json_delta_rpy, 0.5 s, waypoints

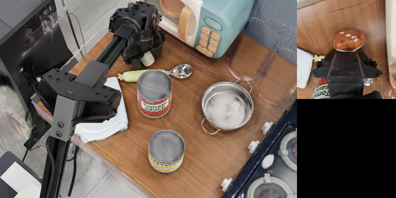R 400 145 13, 0 0 -100, 97 -23 0, 39. Camera 39 -178 852, 32 28 -91, 65 -76 0

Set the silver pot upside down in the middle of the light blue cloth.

{"arm": {"position": {"x": -17.1, "y": -41.3, "z": 100.0}, "rotation": {"roll": 12.5, "pitch": 3.7, "yaw": -17.1}, "grip": 0.79}}
